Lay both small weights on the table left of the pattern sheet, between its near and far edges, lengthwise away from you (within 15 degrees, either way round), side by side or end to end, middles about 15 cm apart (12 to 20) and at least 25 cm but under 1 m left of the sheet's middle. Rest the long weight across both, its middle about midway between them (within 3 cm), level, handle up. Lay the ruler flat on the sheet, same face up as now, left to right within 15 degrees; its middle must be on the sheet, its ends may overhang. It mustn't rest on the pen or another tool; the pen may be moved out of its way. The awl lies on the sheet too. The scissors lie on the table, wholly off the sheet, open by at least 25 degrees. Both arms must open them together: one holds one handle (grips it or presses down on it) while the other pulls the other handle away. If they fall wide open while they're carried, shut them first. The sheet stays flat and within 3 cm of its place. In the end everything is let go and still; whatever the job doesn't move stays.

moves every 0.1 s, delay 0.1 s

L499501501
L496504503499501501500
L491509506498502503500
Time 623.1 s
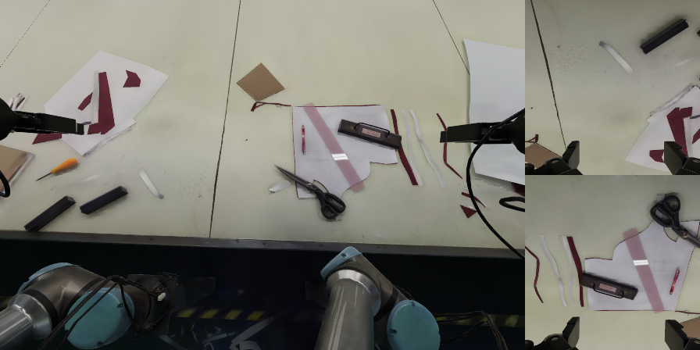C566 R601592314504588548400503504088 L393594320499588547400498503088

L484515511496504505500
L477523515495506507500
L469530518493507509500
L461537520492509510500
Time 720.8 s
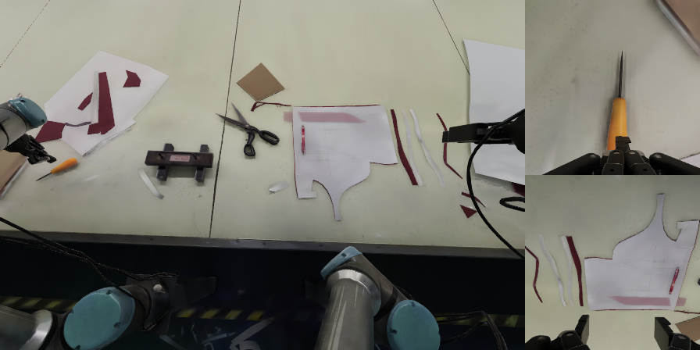C566 R601592314504588548400502503070 L299679345500600500441500581000

L500500500500500500540
L500500500500500500540
L500500500500500500529
L500500500500500500515
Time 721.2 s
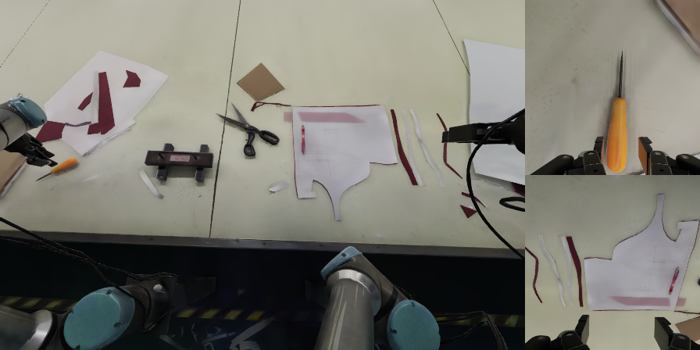C566 R601592314503588548400502503070 L299679345500600500441500581041

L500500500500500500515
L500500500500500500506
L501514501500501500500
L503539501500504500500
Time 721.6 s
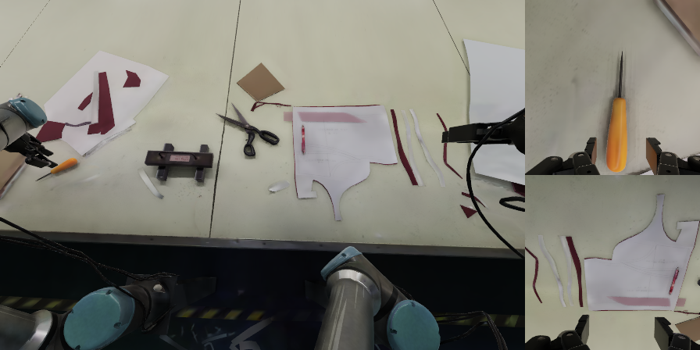C566 R601592314503588548400502503070 L299679345500600500441500581056

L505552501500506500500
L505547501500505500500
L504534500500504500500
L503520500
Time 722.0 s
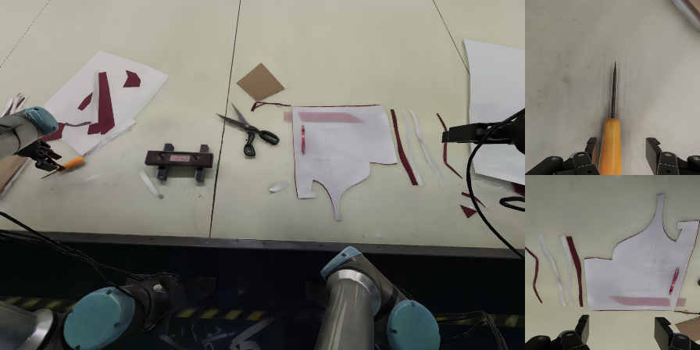C566 R601592314503588548400502503070 L299690345500600500444500583055

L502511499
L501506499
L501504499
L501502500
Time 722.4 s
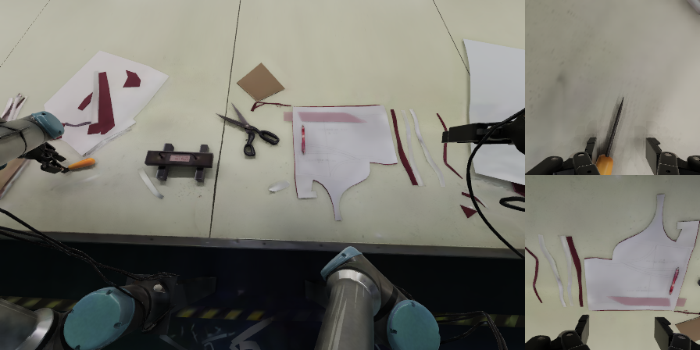C566 R601592314503588548400502503070 L300692345500600500445499584055

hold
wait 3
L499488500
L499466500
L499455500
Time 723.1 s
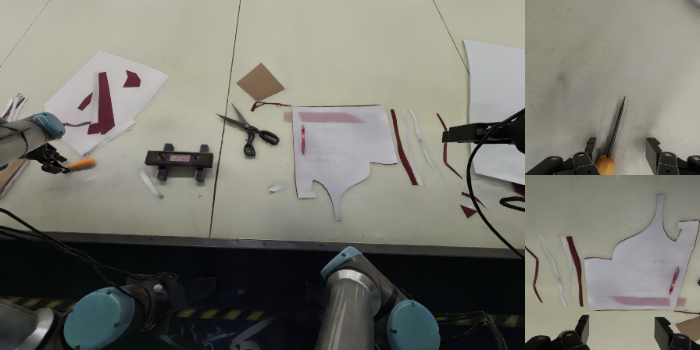C566 R601592314504588548400502503070 L300692345500600500445500584055

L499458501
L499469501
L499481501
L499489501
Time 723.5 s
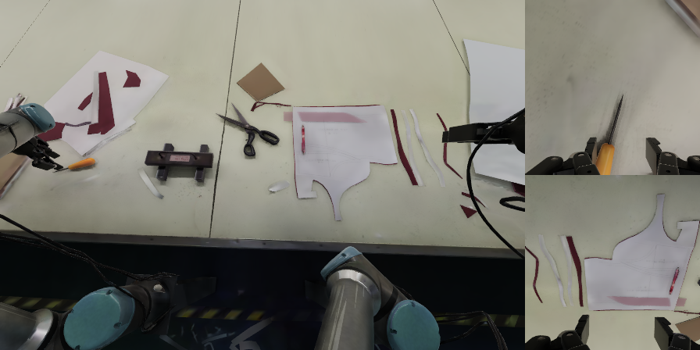C566 R601592314504588548400502503070 L300683345500600500445500584055

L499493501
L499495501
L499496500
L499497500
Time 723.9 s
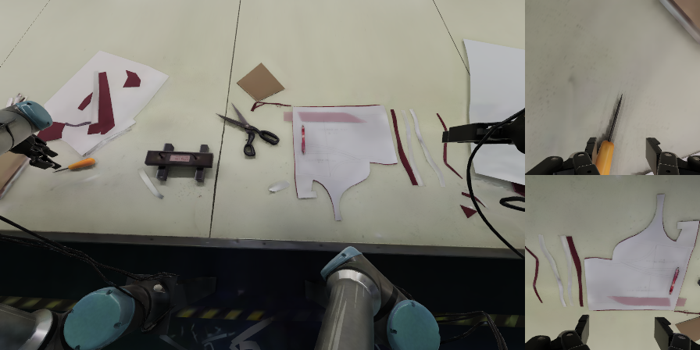C566 R601592314504588548400502503070 L300682345500600500445500584055

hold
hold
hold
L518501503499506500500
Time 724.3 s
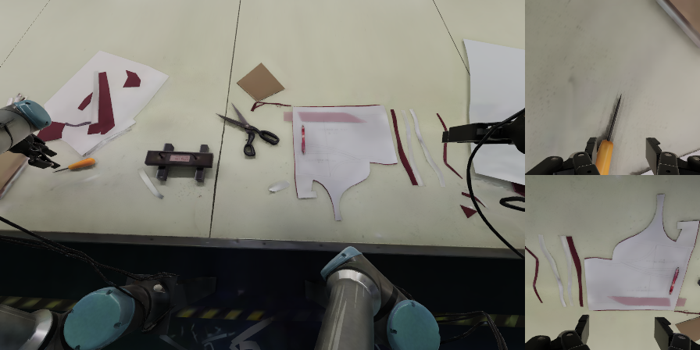C566 R601592314504588548400502503070 L300681345500600500445500584055

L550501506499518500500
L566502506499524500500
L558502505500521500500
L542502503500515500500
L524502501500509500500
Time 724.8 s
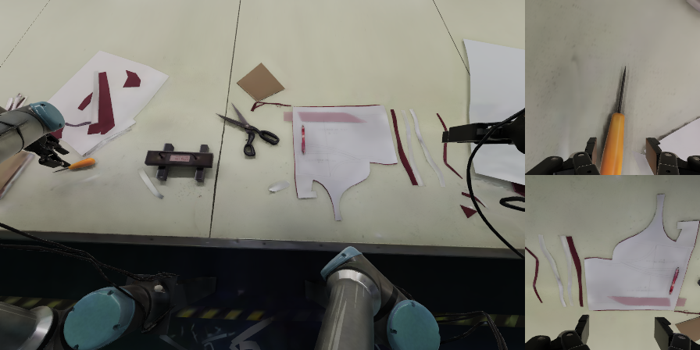C566 R601592314504588548400502503070 L313681347500600500460500592055

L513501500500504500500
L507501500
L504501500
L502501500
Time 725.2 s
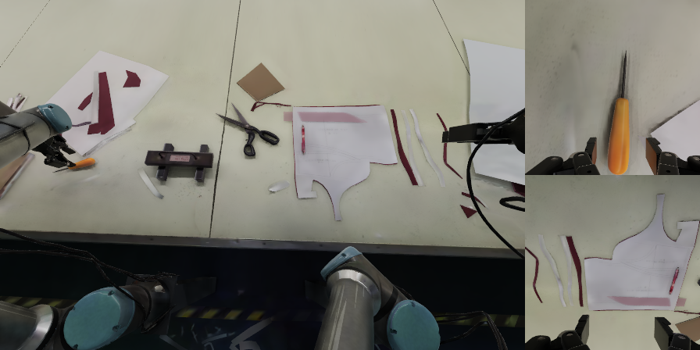C566 R601592314504588548400502503070 L316681347500600500463500593055

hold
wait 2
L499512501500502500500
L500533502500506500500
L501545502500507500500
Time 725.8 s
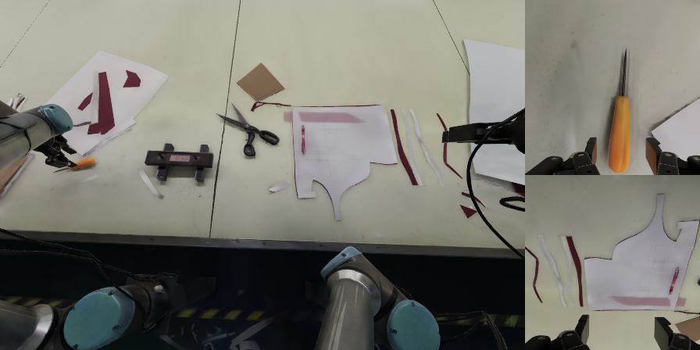C566 R601592314504588548400502503070 L317682347500600500464499593055

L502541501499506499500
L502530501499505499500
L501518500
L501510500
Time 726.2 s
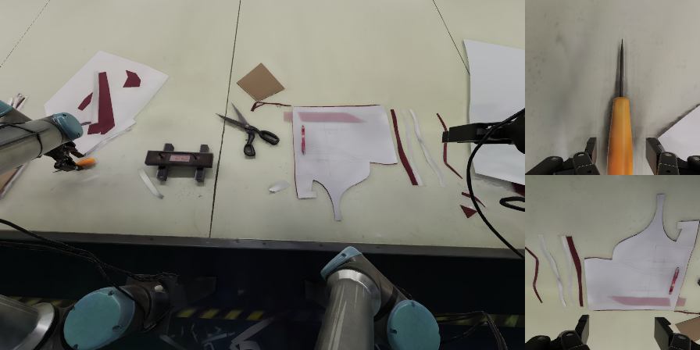C566 R601592314504588548400502503070 L317691347500600500469500595055

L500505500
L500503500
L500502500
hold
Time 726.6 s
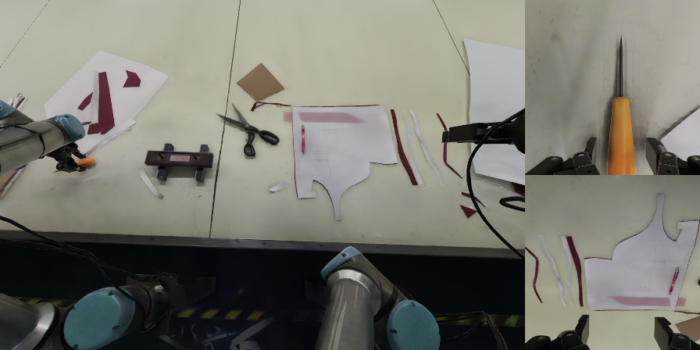C566 R601592314504588548400502503070 L317692347500600500470501595055

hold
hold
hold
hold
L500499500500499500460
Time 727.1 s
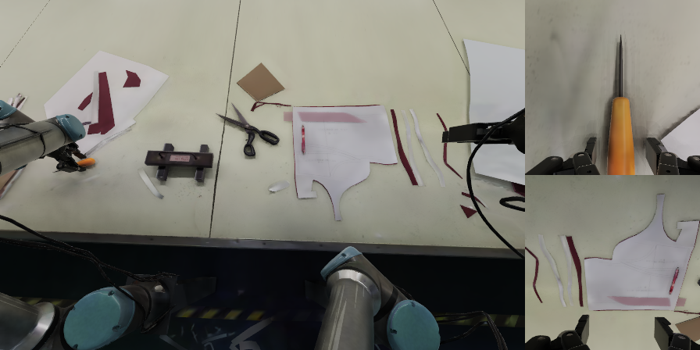C566 R601592314504588548400502503070 L317692347500600499470501595055

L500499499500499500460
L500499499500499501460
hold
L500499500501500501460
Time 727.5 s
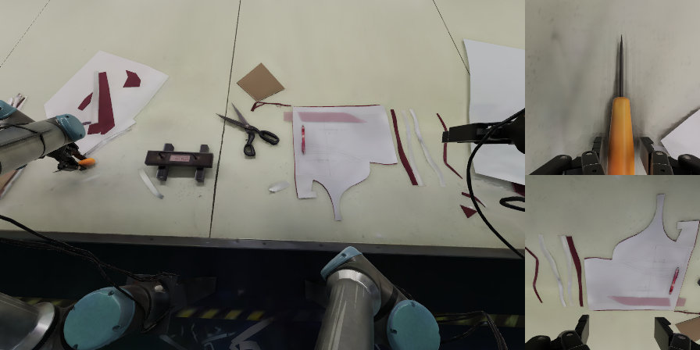C566 R601592314504588548400502503070 L317692347500600499469501595029

L500499500501500500472
L500499500501501500473
L500499500500501500473
L500494500500501500473
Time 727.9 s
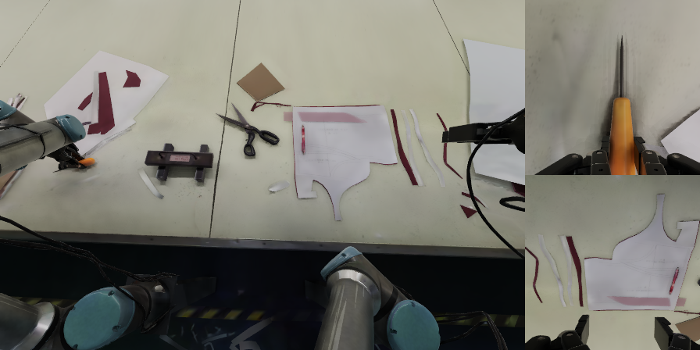C566 R601592314504588548400502503070 L317692347500600500470500595028

L500488500
L500483500
L500478501
L500476501
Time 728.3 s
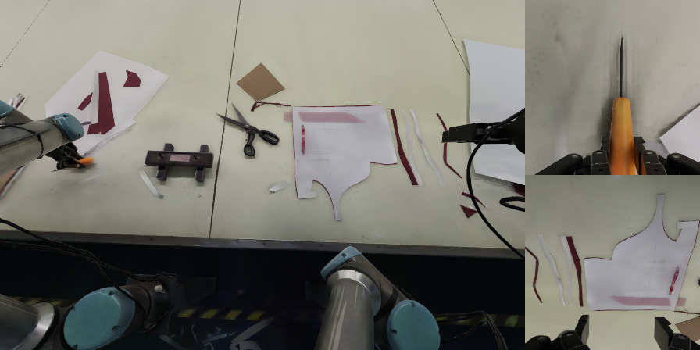C566 R601592314504588548400502503070 L317689347500600500470500595027

L500475501
L500480501
L500486501
L499491501
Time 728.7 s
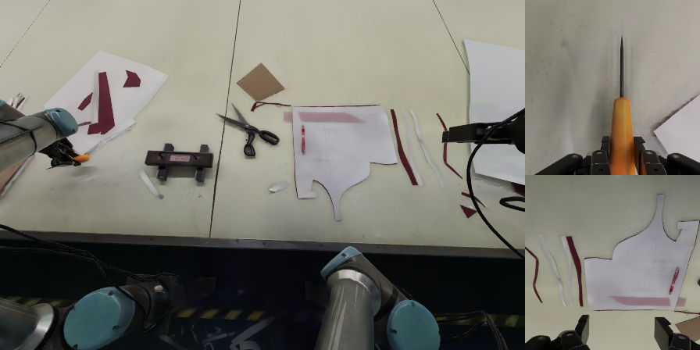C566 R601592314504588548400502503070 L317684347500600500470500595027

L499495501
L499497501
hold
hold
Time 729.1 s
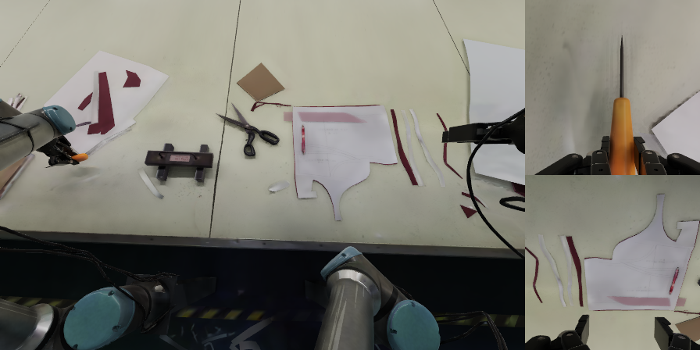C566 R601592314504588548400502503070 L317683347500600500470500595027

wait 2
L504501503
L513501514
L530500532500502500490
L551499553500505500490
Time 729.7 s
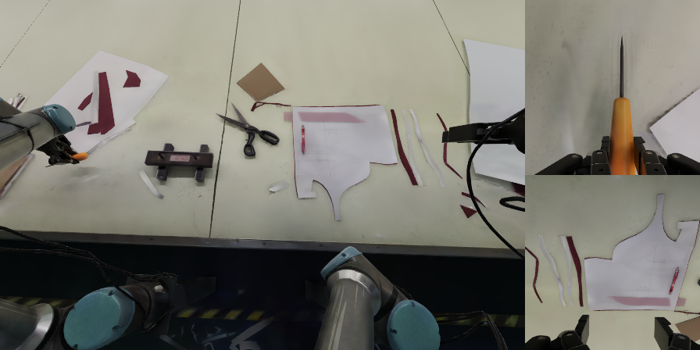C566 R601592314504588548400502503070 L318682349500600500470500595027

L576499572500507500490
L604498589499509500490
L588498572499508500490
L611498579499509500490
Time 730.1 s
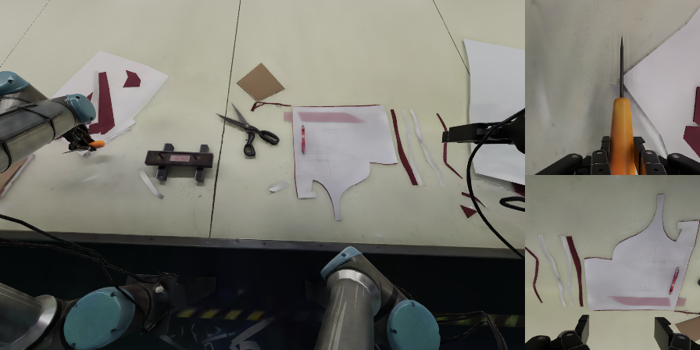C566 R601592314504588548400502503070 L337681367500600500476500597027

L584499556500507499490
L614498566500508499490
L590499549500506499490
L627499558500509500490
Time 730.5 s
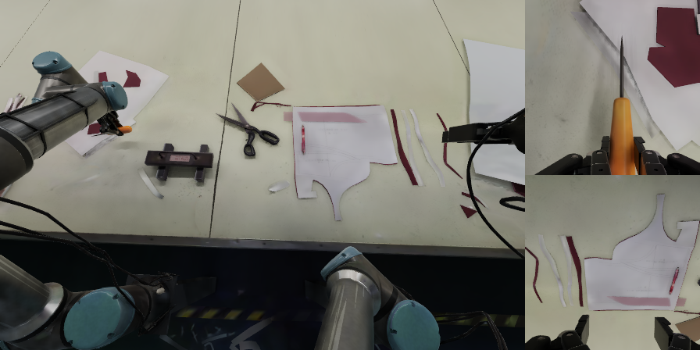C566 R601592314504588548400502503070 L360680383500600500482500598027

L601500543499507500490
L641499548499509500490
L611500535499507500490
L652499536500509500490
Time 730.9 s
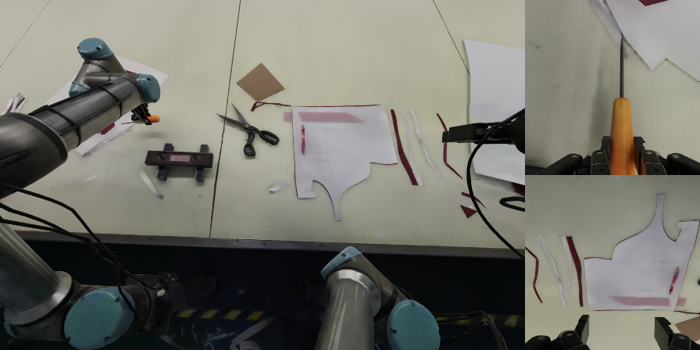C566 R601592314504588548400502503070 L389679395500600500489500599027

L620500525500507500490
L662499521500510500490
L626500513500508500490
L667500504500510500490
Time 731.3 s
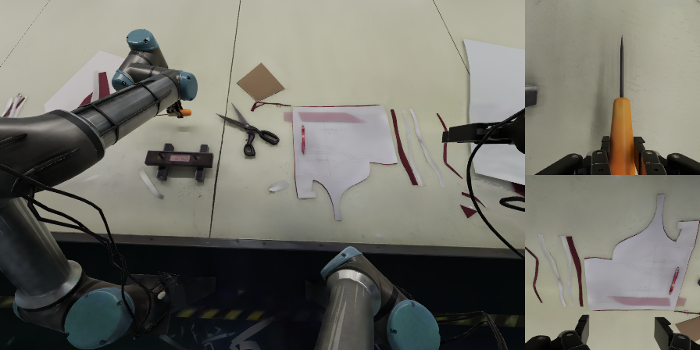C566 R601592314504588548400502503070 L422679401500600500496500600027

L630500499499508500490
L669500487499510500490
L630501486499508500490
L666500469500510500490
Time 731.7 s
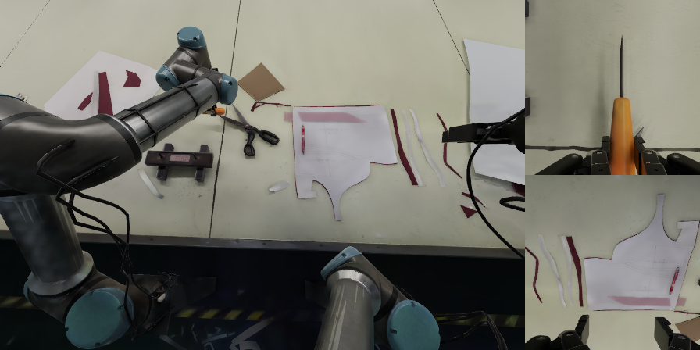C566 R601592314504588548400502503070 L458678401500600500504500600027

L627501472500507500490
L659501454500509500490
L621502461500507500490
L648501441499509500490
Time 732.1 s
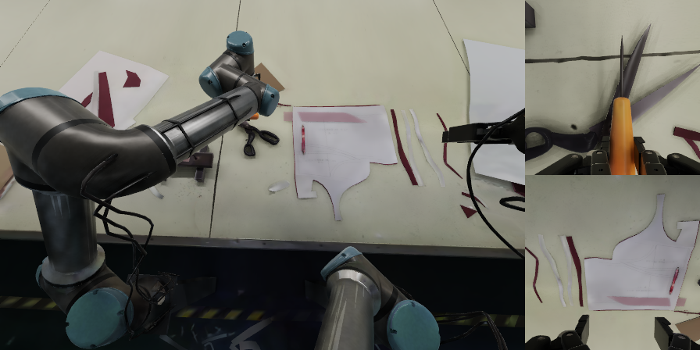C566 R601592314504588548400502503070 L493677393500600500511500599027

L612502452499507500490
L634502432499509501490
L601502445500506500490
L618502427500508500490
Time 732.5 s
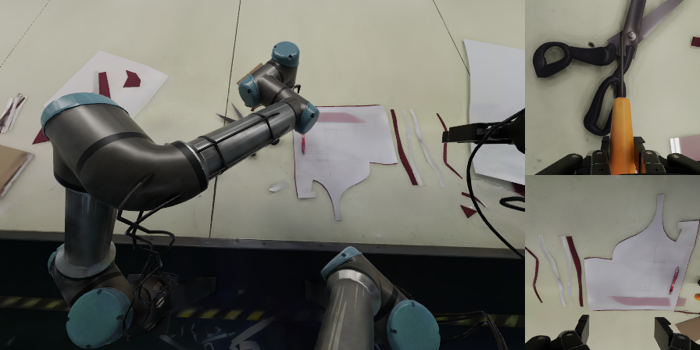C566 R601592314504588548400502503070 L523677380500600500517500599027

L588502443500506500490
L600502427500507501490
L603502418500507501490
L582503432500506501490
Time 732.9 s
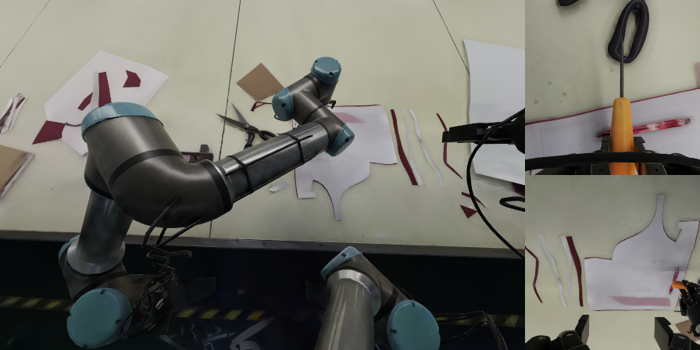C566 R601592314504588548400502503070 L547677364500600500523500597027

L579503429500506500490
L567503436499505500490
L553503447499504500490
L537503462
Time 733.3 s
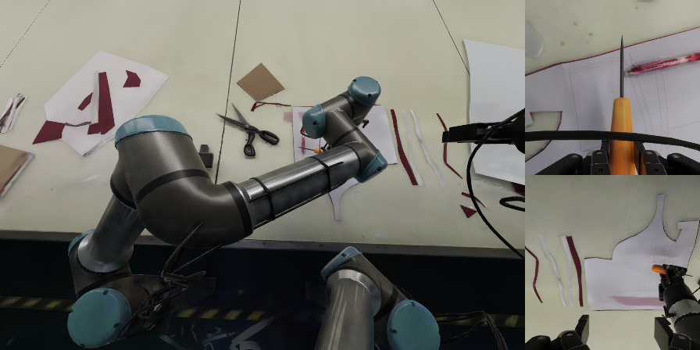C566 R601592314504588548400502503070 L565677348500600500527500596027

L522503476
L512503487
L505503493
L503503496
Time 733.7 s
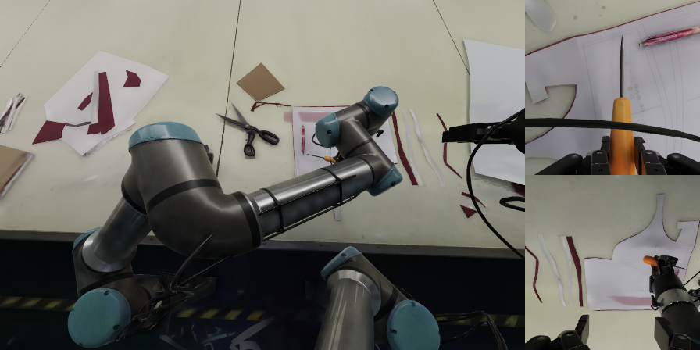C566 R601592314504588548400502503070 L570677343500600500529500596027

L501504498
L501503499
L500503499
hold
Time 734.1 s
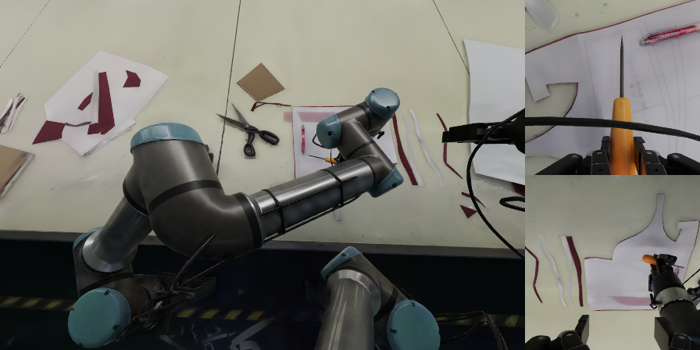C566 R601592314504588548400502503070 L571677342500600500529500596027

hold
hold
L500514501
L500541501
L499554500
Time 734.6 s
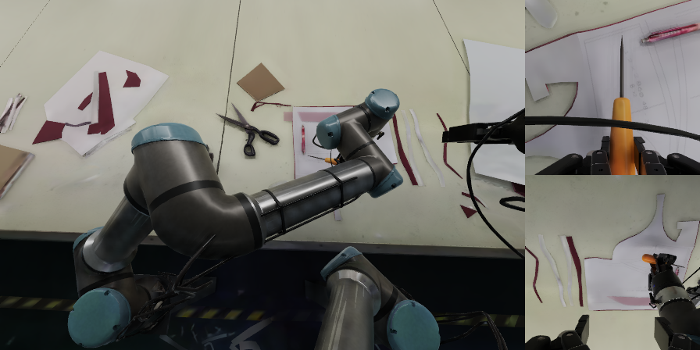C566 R601592314504588548400502503070 L571679342500600500529500596027

L499547500
L499534500
L499519500
L499510500
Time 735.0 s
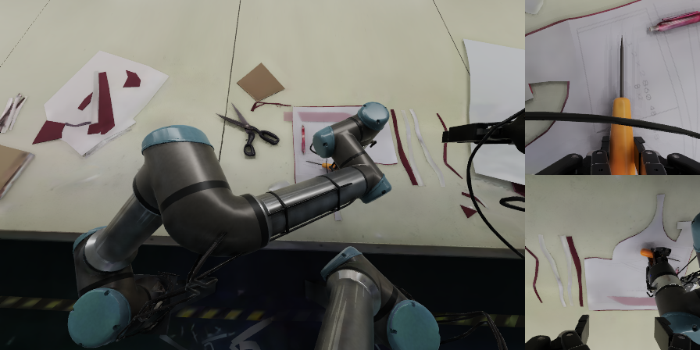C566 R601592314504588548400502503070 L571690342500600500529500596027

L499504500
L500502501
hold
hold
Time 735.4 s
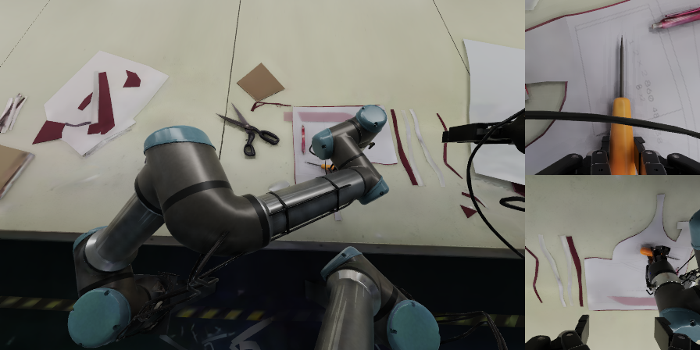C566 R601592314504588548400502503070 L571691342500600500529500596027

hold
hold
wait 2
L500499500500500500540
L499499500500500500540
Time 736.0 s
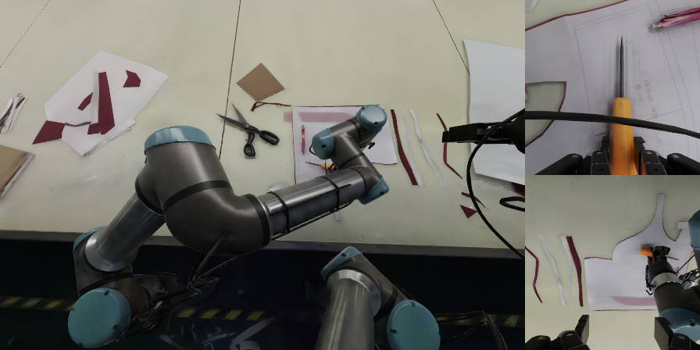C566 R601592314504588548400502503070 L571691342500600500529500596027

L499500499500500500540
L500499499500500500540
L500493499500500500538
L500487499500500500522
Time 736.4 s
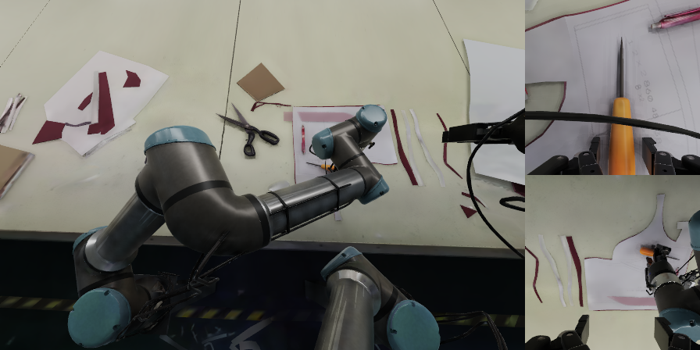C566 R601592314504588548400502503070 L571691342500600499529501596063

L500481500500500500507
L501476500
L501474500
L501473500
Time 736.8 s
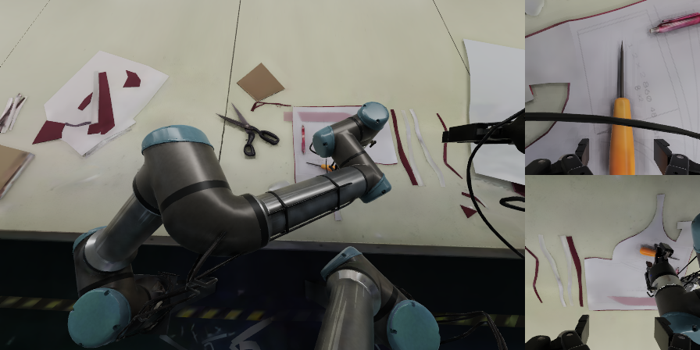C566 R601592314504588548400502503070 L570688342499600499529501596070

L501479500
L501484500
L501490500
L501493500
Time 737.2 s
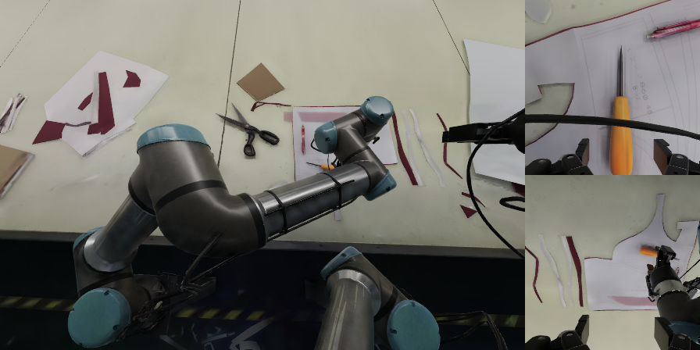C566 R601592314504588548400502503070 L570683342499600499529501596070

L501496500
L501498500
hold
hold
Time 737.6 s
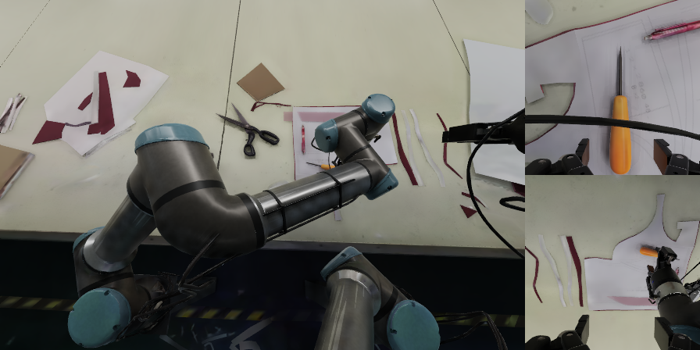C566 R601592314504588548400502503070 L571682342500600499529501596070

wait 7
L496497503501499500500
L485485510501495499500
L468465522502489498500
L446439535504482497500
L421415546505475495500
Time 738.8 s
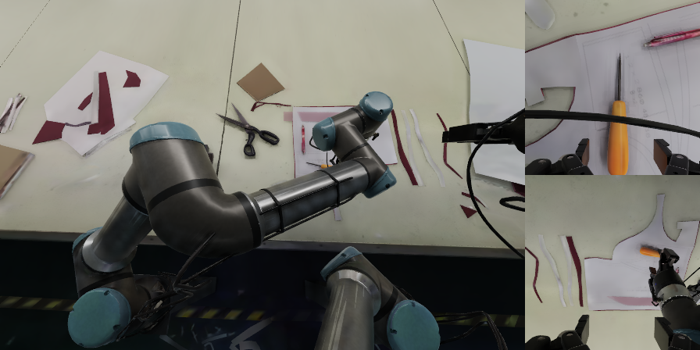C566 R601592314504588548400502503070 L566678345501600501523499597070

L432428538504479496500
L411414542505474495500
L389401542506469494500
L406419533505474495500
